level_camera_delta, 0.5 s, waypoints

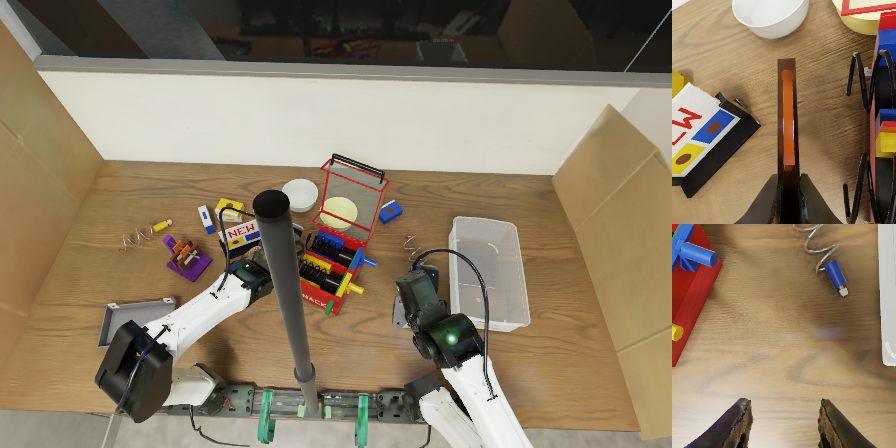R 186 786 294, 5 82 57, 100 0 -10, 33. L -127 845 460, 2 69 73, 91 30 -30, 9. Camera 1008, 2 84 54, 100 -2 0

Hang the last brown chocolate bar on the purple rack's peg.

R500500500500500500501 L319561466490521474491
